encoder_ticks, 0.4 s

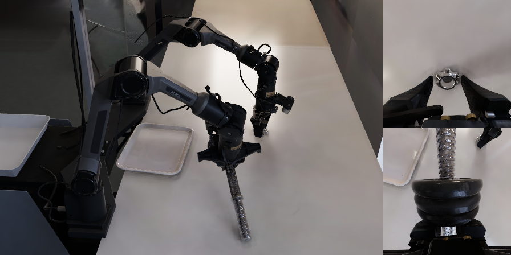R joints 10 109 -70 36 58 -115, 340 -137 85, -1 45 -89, 97 21 9, 22. L joints -18 137 -108 -4 67 2, 447 161 18, -3 1 -100, -30 -95 0, 63. Camera 327 -1155 841, -7 84 -53, 100 8 0
2162,3290,1254,2454,2703,744,22,1844,3603,816,2007,2810,2075,63

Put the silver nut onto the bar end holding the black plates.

2158,3285,1247,2465,2710,743,0,1841,3609,825,2010,2797,2071,62
